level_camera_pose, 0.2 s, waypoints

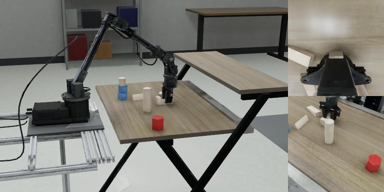R 93 476 1457, -1 100 0, 26 0 -96, 30. Camera 494, 0 30 95, 100 0 0
R523619614499600500526500404030

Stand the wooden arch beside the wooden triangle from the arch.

R523619615500600500527500404000
